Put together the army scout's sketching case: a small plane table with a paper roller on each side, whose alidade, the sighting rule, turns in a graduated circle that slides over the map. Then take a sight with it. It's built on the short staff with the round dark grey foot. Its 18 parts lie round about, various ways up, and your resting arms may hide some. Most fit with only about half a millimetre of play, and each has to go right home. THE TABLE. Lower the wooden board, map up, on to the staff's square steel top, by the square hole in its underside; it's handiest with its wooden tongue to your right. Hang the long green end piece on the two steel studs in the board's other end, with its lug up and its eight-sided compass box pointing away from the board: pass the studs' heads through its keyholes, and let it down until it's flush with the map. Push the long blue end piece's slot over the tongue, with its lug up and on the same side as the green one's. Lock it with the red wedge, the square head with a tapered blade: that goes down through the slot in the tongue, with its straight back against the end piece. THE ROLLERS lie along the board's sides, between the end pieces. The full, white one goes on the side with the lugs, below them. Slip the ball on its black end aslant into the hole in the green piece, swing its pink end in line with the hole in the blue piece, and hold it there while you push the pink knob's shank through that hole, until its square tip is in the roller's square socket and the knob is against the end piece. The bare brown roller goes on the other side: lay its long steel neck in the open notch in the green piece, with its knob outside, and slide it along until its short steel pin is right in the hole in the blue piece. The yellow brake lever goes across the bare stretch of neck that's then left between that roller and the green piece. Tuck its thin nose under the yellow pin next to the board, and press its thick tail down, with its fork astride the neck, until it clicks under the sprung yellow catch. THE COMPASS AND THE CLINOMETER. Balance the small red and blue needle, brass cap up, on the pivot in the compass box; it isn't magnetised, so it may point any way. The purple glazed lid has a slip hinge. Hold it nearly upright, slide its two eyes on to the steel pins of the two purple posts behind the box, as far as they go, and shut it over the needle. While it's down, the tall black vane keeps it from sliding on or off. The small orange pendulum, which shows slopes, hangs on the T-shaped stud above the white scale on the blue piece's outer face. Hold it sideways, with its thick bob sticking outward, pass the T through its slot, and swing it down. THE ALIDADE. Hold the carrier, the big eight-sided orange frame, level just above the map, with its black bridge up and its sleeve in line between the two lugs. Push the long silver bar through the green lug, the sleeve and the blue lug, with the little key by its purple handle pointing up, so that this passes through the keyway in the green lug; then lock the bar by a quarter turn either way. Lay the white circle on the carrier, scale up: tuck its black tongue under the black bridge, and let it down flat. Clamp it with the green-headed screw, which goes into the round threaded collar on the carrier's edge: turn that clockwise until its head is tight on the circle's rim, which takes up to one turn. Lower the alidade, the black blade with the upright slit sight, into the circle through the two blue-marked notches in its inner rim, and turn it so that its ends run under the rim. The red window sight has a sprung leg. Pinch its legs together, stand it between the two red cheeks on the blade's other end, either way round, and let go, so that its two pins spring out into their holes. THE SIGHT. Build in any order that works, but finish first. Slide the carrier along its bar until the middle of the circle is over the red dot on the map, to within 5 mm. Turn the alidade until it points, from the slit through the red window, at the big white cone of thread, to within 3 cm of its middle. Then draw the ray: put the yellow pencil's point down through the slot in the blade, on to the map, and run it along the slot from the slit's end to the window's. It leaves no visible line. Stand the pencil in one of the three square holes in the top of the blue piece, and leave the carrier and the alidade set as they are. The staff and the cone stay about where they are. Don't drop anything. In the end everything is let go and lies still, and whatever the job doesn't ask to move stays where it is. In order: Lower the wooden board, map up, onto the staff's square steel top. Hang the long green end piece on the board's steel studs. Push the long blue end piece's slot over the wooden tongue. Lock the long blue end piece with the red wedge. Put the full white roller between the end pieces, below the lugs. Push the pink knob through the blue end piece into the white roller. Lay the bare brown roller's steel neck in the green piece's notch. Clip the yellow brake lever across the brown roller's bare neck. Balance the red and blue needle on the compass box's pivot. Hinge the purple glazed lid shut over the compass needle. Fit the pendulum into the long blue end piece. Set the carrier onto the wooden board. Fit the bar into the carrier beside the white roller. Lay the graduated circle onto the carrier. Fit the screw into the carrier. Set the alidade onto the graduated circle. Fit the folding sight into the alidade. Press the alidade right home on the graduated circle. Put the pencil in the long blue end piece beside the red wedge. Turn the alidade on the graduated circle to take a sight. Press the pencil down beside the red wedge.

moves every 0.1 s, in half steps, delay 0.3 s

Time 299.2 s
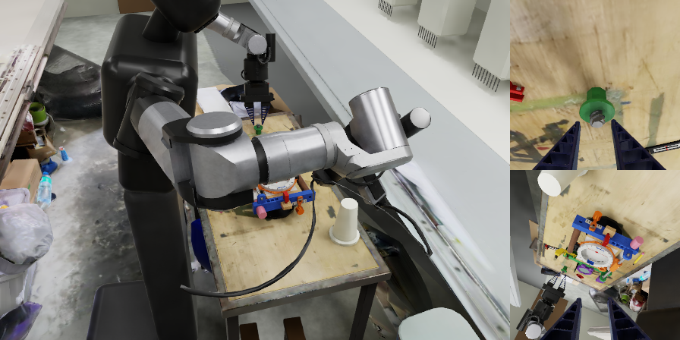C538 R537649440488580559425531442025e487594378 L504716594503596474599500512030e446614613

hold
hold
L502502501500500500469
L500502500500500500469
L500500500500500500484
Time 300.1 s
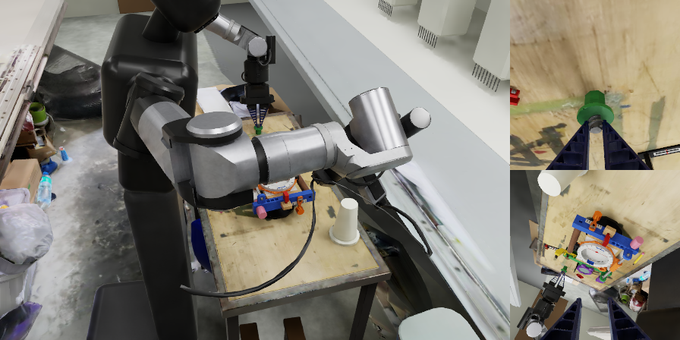C538 R537649440488580559425531442025e487594378 L504717594503596474599500512014e446615613

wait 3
R492500526512500503511 L499470497
R484502554526500505511 L501440496498500499490
R475506575535500509505 L510426463482506491490
R471506588541500510500 L510428430467510485490
R469508595543500511500 L510432418462512482490
R467506595543500511500 L513434418460512481490
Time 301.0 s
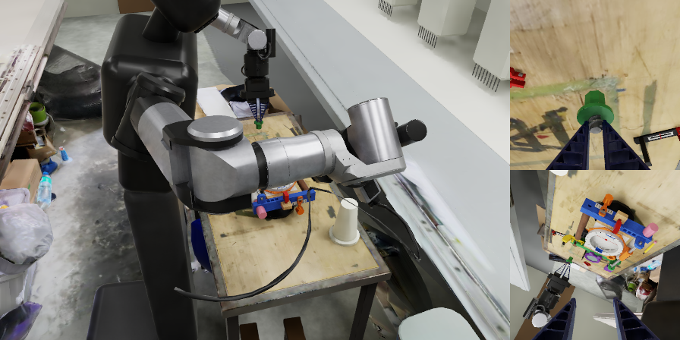C538 R535649448487571569424537447036e487596378 L505709592504596471599499512014e445610614

R467506595543500511500 L514434413459512483490
R468506594543500511500 L512434412459512483490
R468506594545500512500e505606515 L513434411458512480490
R468504594545500512500e499626523 L513434411457512482490
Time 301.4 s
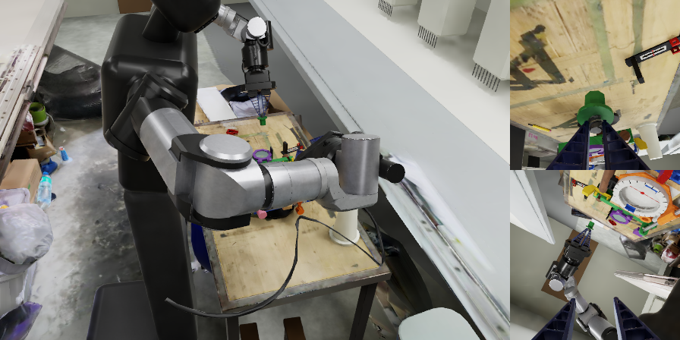C538 R529649468483544588421547461036e488606378 L508694574512582444599488505014e442607614

R473502590544502510500 L513434411457512482490e493566496
R474502588542502508500 L515432412458512480490e497574491
R480502568532502509500 L515430412457512479490
R487504549523502508500e482586546 L513430411455512480490
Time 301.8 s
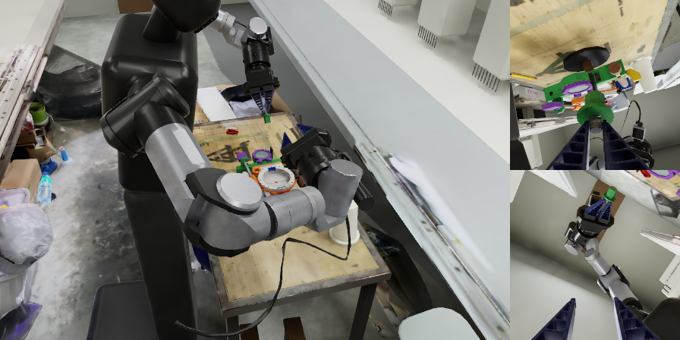C538 R523650489481512597417551477036e490626382 L510680555516558420597476502014e441614613

R496504524512500503500e480560530 L515430412457512482490
R502500504 L515430412458512480490
R506500499 L512432415458512480490
L512434419459512483490
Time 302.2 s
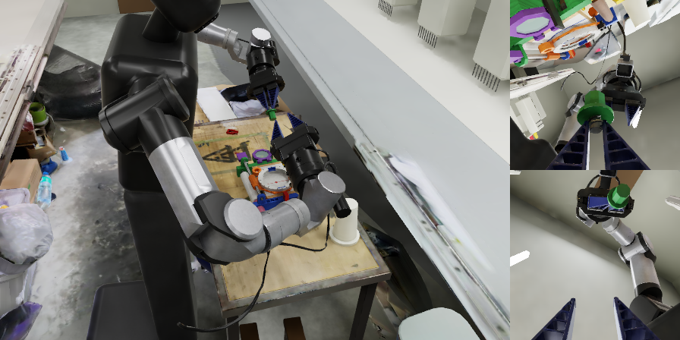C538 R518650502481489598414551489036e488644390 L513665536514528405593463503014e442630610

L511448436468510486490
Re491514503 L507462452476508489490
Re491514503 L505480477487504494490
L502494494
